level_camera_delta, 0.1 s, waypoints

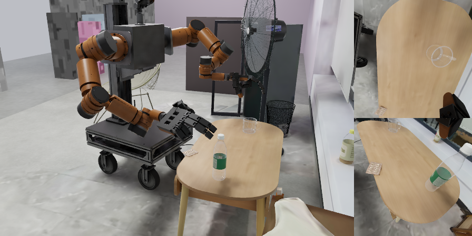R 109 554 1337, 72 64 26, -11 -26 96, 150, tips -94 -46 167, -184 -207 116, -161 -231 110, -37 -91 43, -19 -109 35. L 456 557 1961, 4 87 -50, 87 21 44, 128, tips -95 54 163, -162 190 136, -138 213 133, -37 90 43, -18 109 35. Base. Camera 805, 0 34 94, 100 0 0

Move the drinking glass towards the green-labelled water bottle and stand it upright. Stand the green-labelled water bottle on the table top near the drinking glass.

R500528501500500500500t500500500i500500500m500500500r500500499l500500500 L499528500500499501499t500500500i501499501m501499501r500500499l500500499 B500500500
